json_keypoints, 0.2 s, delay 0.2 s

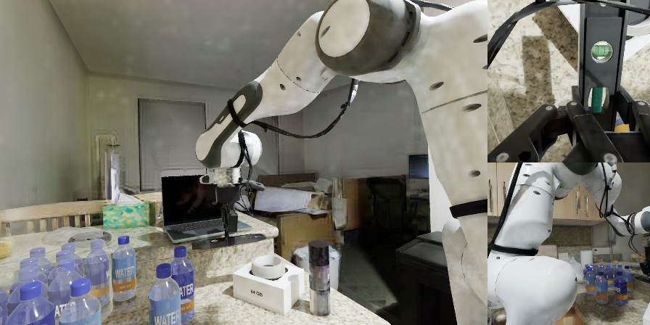R 581 -80 157, -1 -1 -100, -86 50 0, 39. Camera 34 399 386, 71 -71 1, -71 -71 -3
{"arm": {"points": [582.1, -78.4, 277.4, 606.1, -94.3, 157.2, 555.5, -64.8, 157.5]}}

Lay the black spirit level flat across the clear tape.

{"arm": {"points": [483.3, -142.9, 251.9, 501.4, -157.8, 131.9, 465.5, -127.8, 131.8]}}
